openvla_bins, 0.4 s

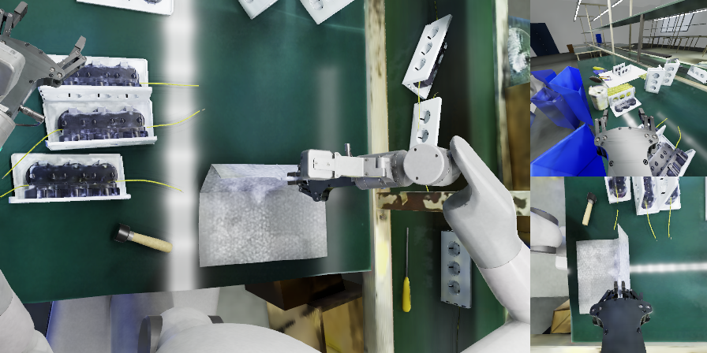R 57 4 812, -75 8 66, -4 -100 8, 8. L -283 -191 570, 29 -86 43, 82 45 35, 70. Camera 851, 41 -4 -91

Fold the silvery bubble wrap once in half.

128 174 132 121 128 124 0 128 128 128 128 128 128 255
